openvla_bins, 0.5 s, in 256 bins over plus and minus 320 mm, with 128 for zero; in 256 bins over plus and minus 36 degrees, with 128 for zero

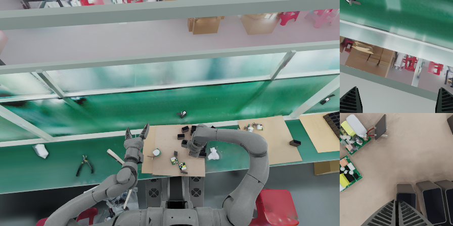R 168 306 1284, 1 49 87, 34 -82 45, 1. L -190 83 1046, 0 -65 76, -95 23 20, 119. Camera 1324, 0 -49 -87

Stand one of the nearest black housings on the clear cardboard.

127 122 116 128 128 128 0 128 128 128 128 128 128 253
